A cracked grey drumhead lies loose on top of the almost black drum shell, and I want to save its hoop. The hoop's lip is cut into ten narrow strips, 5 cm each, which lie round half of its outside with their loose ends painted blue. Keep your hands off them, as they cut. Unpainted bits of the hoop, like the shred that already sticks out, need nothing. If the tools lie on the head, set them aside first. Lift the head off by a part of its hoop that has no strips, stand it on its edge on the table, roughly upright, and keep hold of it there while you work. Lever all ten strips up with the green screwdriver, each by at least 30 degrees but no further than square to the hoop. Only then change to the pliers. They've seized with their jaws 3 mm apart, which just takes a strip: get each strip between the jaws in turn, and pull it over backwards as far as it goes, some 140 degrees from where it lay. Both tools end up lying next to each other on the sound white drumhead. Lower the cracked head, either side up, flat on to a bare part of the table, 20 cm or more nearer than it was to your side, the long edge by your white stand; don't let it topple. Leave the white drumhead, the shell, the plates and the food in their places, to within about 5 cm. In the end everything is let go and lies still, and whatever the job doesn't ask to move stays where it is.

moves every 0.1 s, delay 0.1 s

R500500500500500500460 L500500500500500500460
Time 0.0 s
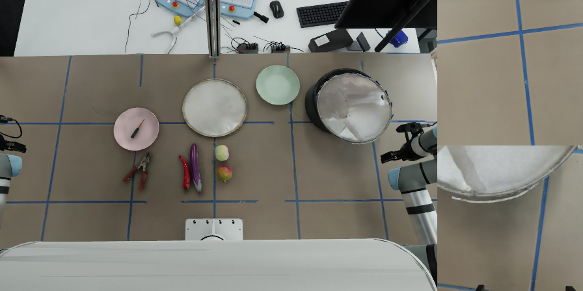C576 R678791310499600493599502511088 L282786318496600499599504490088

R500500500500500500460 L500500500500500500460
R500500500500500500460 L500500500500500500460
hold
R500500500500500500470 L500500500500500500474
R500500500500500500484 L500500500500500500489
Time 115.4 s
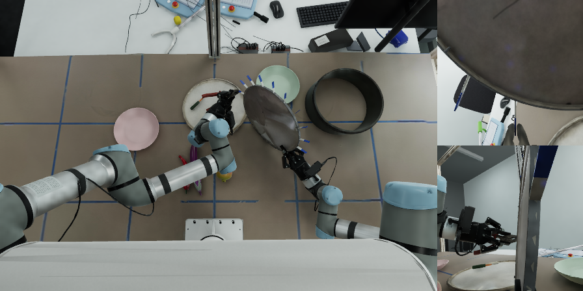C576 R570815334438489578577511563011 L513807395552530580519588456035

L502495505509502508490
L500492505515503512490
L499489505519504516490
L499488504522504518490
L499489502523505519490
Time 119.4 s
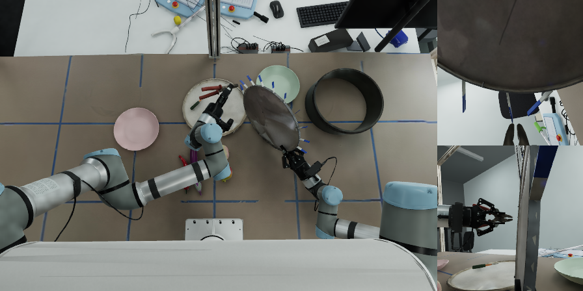C576 R570815334438489578577511563011 L510787393551512585482598497035

L502498501493499494490
L503499502497499497490
L503500502
L503501502
L503500502
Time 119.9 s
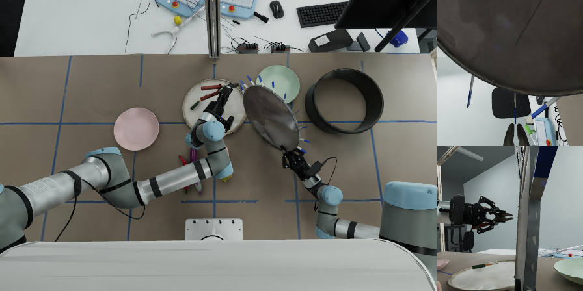C576 R570815334438489578577511563011 L511786394551515585489599489035

L503501502
L503501502
L503501502
L503501503
L503500503
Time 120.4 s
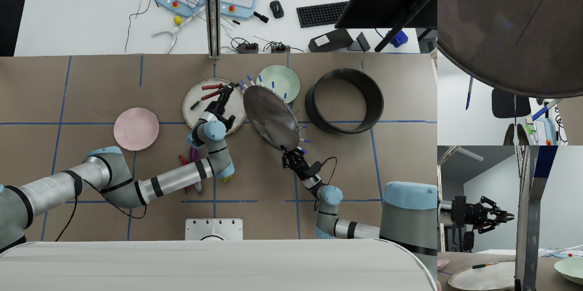C576 R570815334438489578577511563011 L512786394551515585489599489035

L502500502
hold
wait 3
L501501499499499500490
L502501499
L504501501
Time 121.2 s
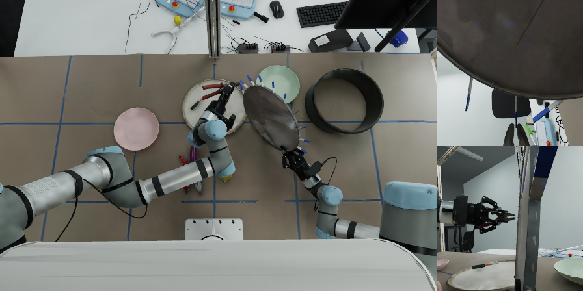C576 R570815334438489578577511563011 L512786395550515585489599489035

L505502502
L508503504
L509503506
L511503507
L512503509
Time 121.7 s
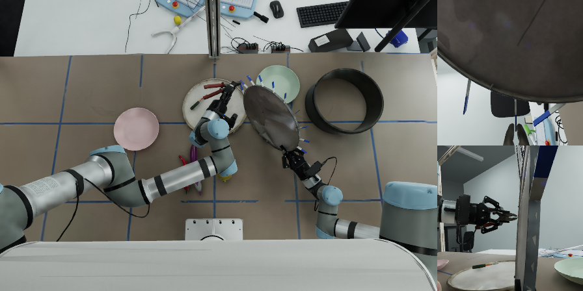C576 R570815334438489578577511563011 L514787396550516585489599488035

L509500507502500502490
L506498505504500504490
L504494503510501509490
L502491502515503513490
L503489501519504516490
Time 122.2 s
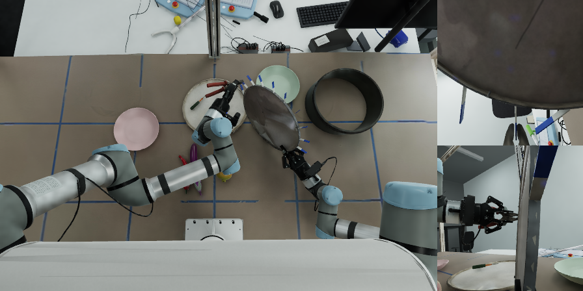C576 R570815334438489578577511563011 L516786398549514586486599492035

L503488499522505519490
L503489498523505520490
L503489497524505521490
L504489496525505521490
L504489495525505521490
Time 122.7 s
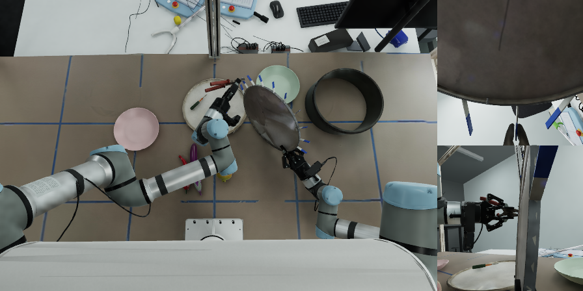C576 R570815334438489578577511563011 L518782398552505585467593514035

L505490495525505521490
L505490494525505521490
L506490493525506521490
L507490492525506521490
L507490492525506521490
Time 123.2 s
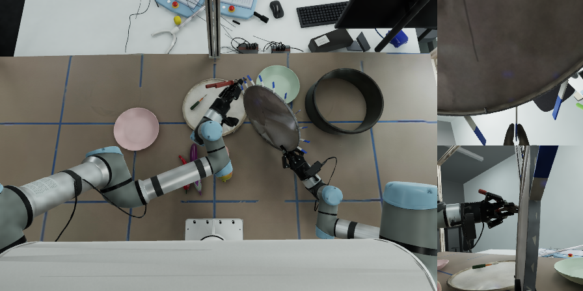C576 R570815334438489578577511563011 L519779397556496583451579537035

L508490492525505521490
L508491491525505521490
L509492490525505521490
L504495493518504515490
L500498496511502509490
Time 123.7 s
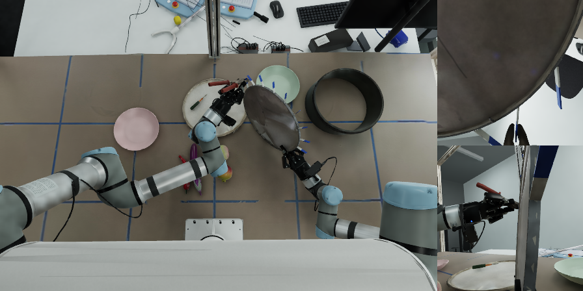C576 R570815334438489578577511563011 L522776395563488577438552559035

L493498495506501505490
L488497494502500502490
L485496492
L484495491
L484495490
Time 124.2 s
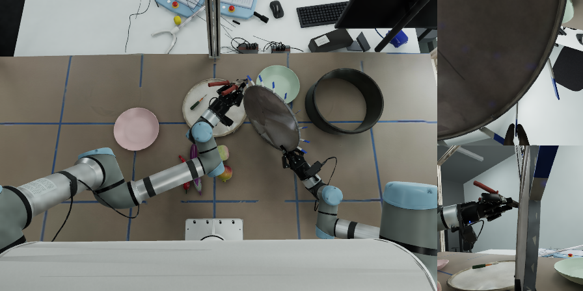C576 R570815334438489578577511563011 L521775393565486575436544563035

L487496491
L490496493494499495490
L493496495488497489490
L495496496481496484490
L497496496477495481490
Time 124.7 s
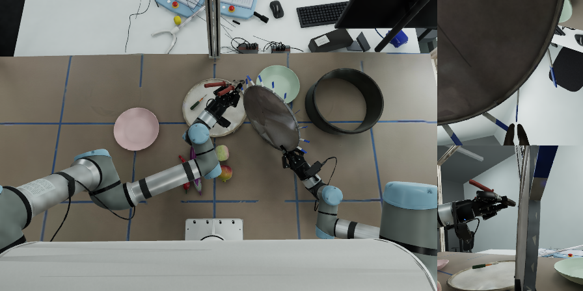C576 R570815334438489578577511563011 L518773391564487575437547562035

L499494497475495479490
L500494496475495478490
L500494496474495477490
L500494496474494477490
L500494496474494477490
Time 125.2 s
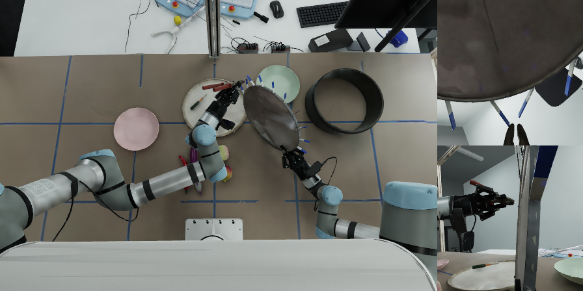C576 R570815334438489578577511563011 L516771391557494582448575542035

L500494496474494477490
L500494496474494477490
L501494495474494477490
L502496497480496483490
L503498498486497488490
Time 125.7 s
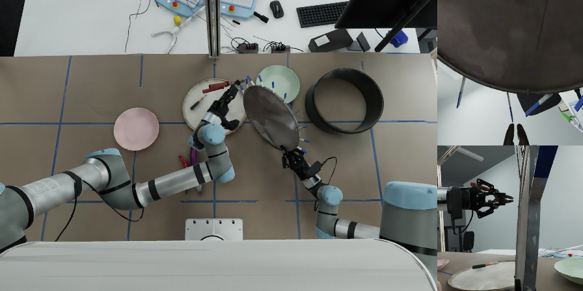C576 R570815334438489578577511563011 L516770390552503585464592519035

L504499499492499494490
L503501501496499497490
L503501501
L503501502
L503501502
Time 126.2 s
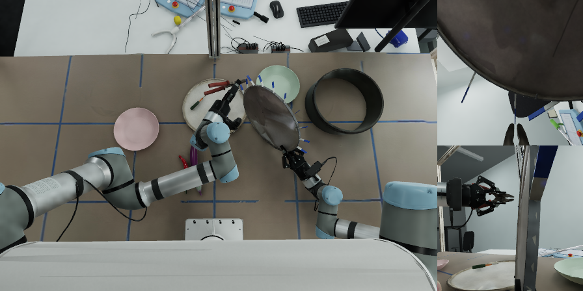C576 R570815334438489578577511563011 L517769390551508586474596507035

L503501503
L503500503
L503500503
L503500503
L503500502
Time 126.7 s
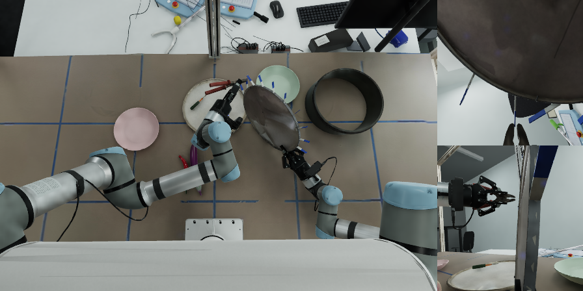C576 R570815334438489578577511563011 L518770390551508586474596506035

L502500502
hold
hold
hold
hold
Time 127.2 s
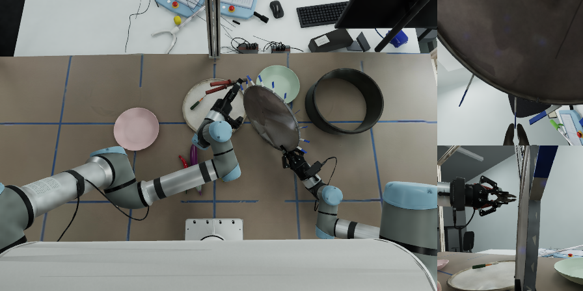C576 R570815334438489578577511563011 L519770391551508586474596506035

hold
L501501501
L502501502
L503501503
L505501504
L507502506
L508502507
L510502509
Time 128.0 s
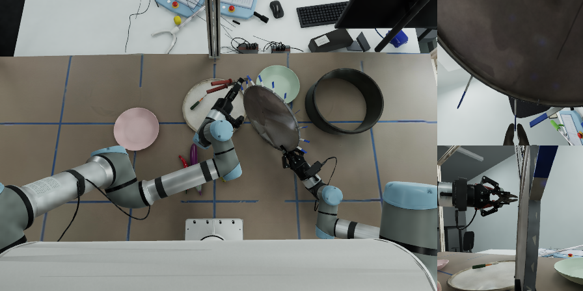C576 R570815334438489578577511563011 L520770392551508586474596506035

L511502509
L509501507502501502490
L507499505504502504490
L505495502510503508490
L504492500515504513490
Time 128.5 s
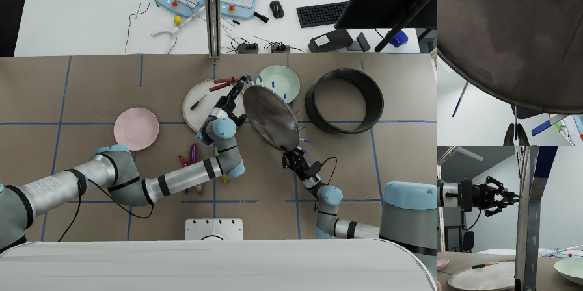C576 R570815334438489578577511563011 L523770394551508586472596508035

L504490499519504516490
L503490498522505518490
L503489497523505519490
L503489496524505520490
L504490495524505520490
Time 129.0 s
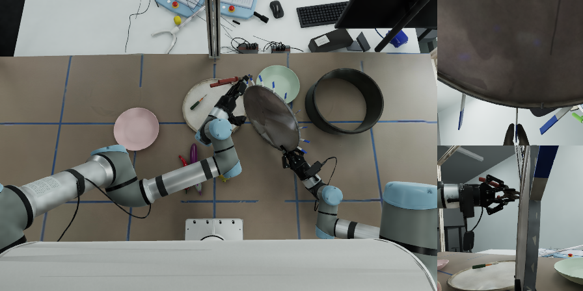C576 R570815334438489578577511563011 L525767394555500584458587527035

L505490495524505520490
L505491494524505520490
L506491494525505521490
L506492493525505521490
L506492492525505521490
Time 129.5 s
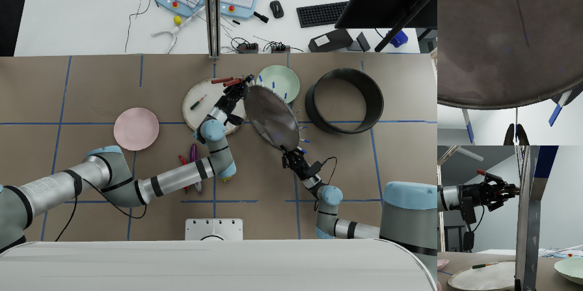C576 R570815334438489578577511563011 L526764393560491579444566550035

L507493491524505520490
L507494491524505520490
L508495490524505520490
L508495489524505520490
L509496489525506520490
